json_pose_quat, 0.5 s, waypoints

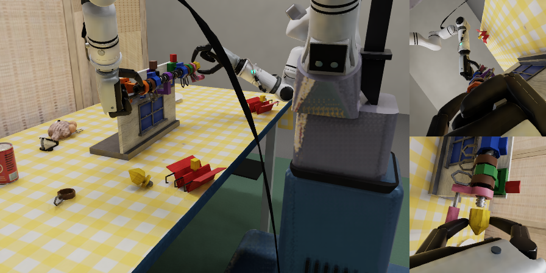R 430 -186 193, 71 51 -49, 48 16 86, 27, tips -7 75 133, -6 125 140, -14 89 85, -32 88 81, -51 93 79. L 423 166 194, -20 -97 -15, 58 1 -81, 22, tips 13 73 133, 16 119 139, 20 86 84, 37 87 77, 55 94 72. Camera -49 878 391, 36 -86 -35, -92 -39 0
{"right": {"position": [0.430, -0.186, 0.193], "rotation": [0.193, 0.450, 0.736, 0.468], "gripper": 0.027, "thumb": [-0.007, 0.075, 0.133], "index": [-0.006, 0.125, 0.140], "middle": [-0.014, 0.089, 0.085], "ring": [-0.032, 0.088, 0.081], "little": [-0.051, 0.093, 0.079]}, "left": {"position": [0.423, 0.166, 0.194], "rotation": [0.129, 0.298, 0.698, -0.638], "gripper": 0.022, "thumb": [0.013, 0.073, 0.133], "index": [0.016, 0.119, 0.139], "middle": [0.020, 0.086, 0.084], "ring": [0.037, 0.087, 0.077], "little": [0.055, 0.094, 0.072]}}

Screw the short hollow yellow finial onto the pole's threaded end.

{"right": {"position": [0.430, -0.179, 0.193], "rotation": [0.182, 0.457, 0.737, 0.463], "gripper": 0.000}, "left": {"position": [0.424, 0.166, 0.195], "rotation": [0.125, 0.296, 0.698, -0.640], "gripper": 0.003, "little": [0.056, 0.094, 0.073]}}
